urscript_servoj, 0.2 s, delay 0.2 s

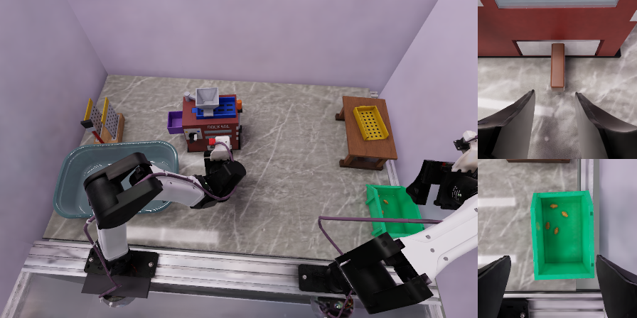R joints -61 71 77 -71 -37 -51, 191 -480 245, 70 0 -71, 0 -100 -1, 85. L joints -53 110 48 22 -56 -33, 345 58 41, 93 15 -35, 15 -99 -1, 38. Camera -104 -37 849, 49 3 -87, 7 -100 1
servoj([-1.0703, 1.2330, 1.3449, -1.2416, -0.6539, -0.8956]) # right
rq_move(4) # right
servoj([-0.9287, 1.9221, 0.8429, 0.3861, -0.9748, -0.5831]) # left
rq_move(143) # left

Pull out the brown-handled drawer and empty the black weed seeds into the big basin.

rq_move(0) # right
servoj([-0.8544, 1.9891, 0.8782, 0.5163, -0.9040, -0.4864]) # left
